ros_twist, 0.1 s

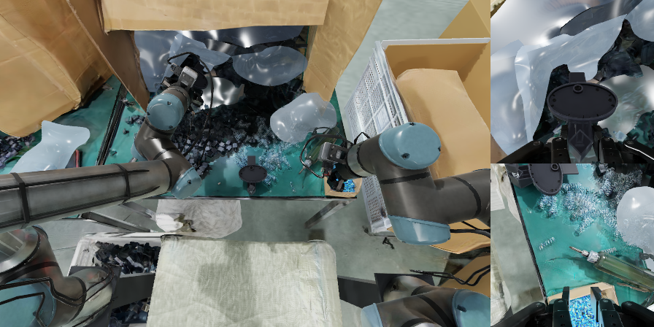R 357 -256 141, 27 8 -96, 93 -29 23, 29. L 657 208 174, 81 11 -58, -27 -81 -52, 32. Camera 102 -32 742, 42 5 -91, 2 -100 -4

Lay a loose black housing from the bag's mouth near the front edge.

right_twist: {linear: {x: 0.000, y: 0.000, z: 0.000}, angular: {x: 0.00, y: 0.00, z: 0.00}}
right_gripper: {position: 0.028}
left_twist: {linear: {x: 0.003, y: -0.002, z: 0.002}, angular: {x: -1.43, y: -0.18, z: 1.01}}
left_gripper: {position: 0.000}
